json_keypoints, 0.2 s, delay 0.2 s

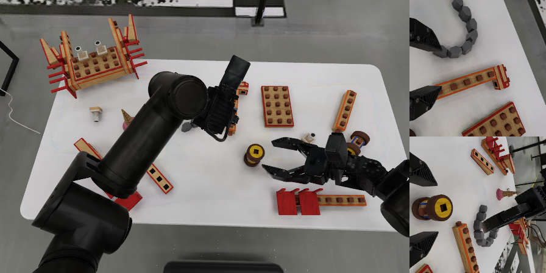R 435 -91 87, 36 79 -50, 91 -42 0, 73. L 559 49 97, 44 -6 -90, -38 -92 -13, 57. Camera 213 86 740, 39 1 -92, 2 -100 0
{"right": {"points": [392.0, -185.5, 147.1, 393.0, -71.7, 86.9, 477.5, -110.8, 86.5]}, "left": {"points": [506.1, 56.4, 204.5, 544.5, 13.9, 92.2, 573.6, 84.8, 101.9]}}

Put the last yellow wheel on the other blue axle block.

{"right": {"points": [392.0, -185.6, 147.0, 392.9, -71.8, 86.9, 477.7, -111.0, 86.5]}, "left": {"points": [508.7, 64.2, 200.3, 556.6, 19.0, 92.8, 574.7, 93.8, 97.1]}}
